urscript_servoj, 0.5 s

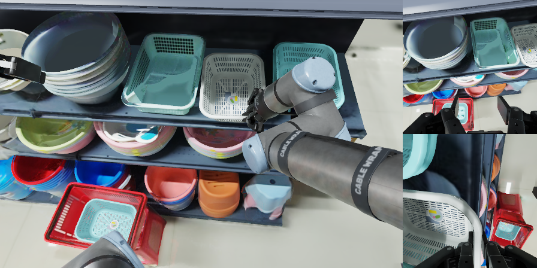R joints -61 -106 -122 -17 100 118, 547 -98 83, 27 35 -90, -96 0 -29, 15. L joints -47 -52 -112 -82 68 45, 386 342 414, 52 -3 -85, -12 -99 -4, 62. Camera 74 -18 744, 52 7 -85, 8 -100 -4
servoj([-1.0564, -1.8423, -2.1337, -0.3030, 1.7393, 2.0639]) # right
rq_move(212) # right
servoj([-0.8223, -0.9153, -1.9564, -1.4369, 1.1895, 0.7938]) # left
rq_move(73) # left

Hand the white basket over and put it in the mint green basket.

servoj([-1.0432, -1.7653, -2.1295, -0.3610, 1.7154, 2.0828]) # right
rq_move(255) # right
servoj([-1.1762, -1.0407, -2.1598, -1.0840, 1.0871, 1.1886]) # left
rq_move(133) # left
